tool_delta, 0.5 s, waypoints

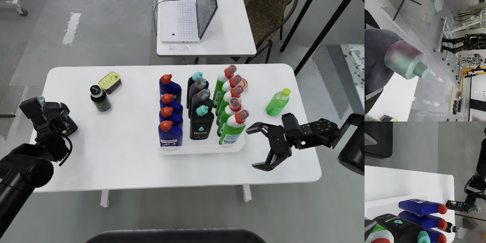R 212 637 247, -84 55 -2, -3 -1 100, 104. L -460 701 416, -43 42 80, 88 0 47, 77. Camera 851, 2 88 47, 100 -2 0

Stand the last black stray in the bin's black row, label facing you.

R500500500500500500499 L504501497500499500459
